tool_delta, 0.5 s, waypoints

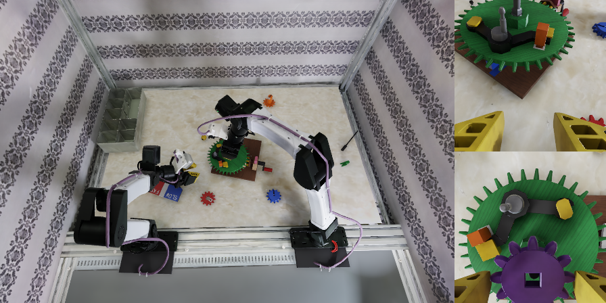R 0 822 492, -25 97 5, 21 0 98, 60. L -131 873 419, 83 46 30, 39 -9 -92, 36. Camera 957, -1 87 50, 100 1 0

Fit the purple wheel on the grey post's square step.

R497503505499502504489 L500500500500500500499
